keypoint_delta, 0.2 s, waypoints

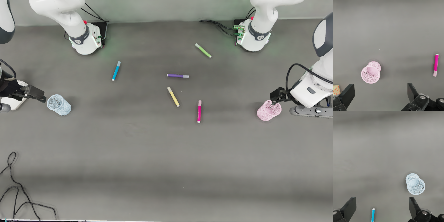R -507 647 289, 4 100 6, -100 3 9, 85. L 407 685 275, 3 100 5, -100 3 9, 85. Camera 1057, -3 94 34, 100 4 0

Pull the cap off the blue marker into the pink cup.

R515508504507497497508501510 L467507535497499487498501491
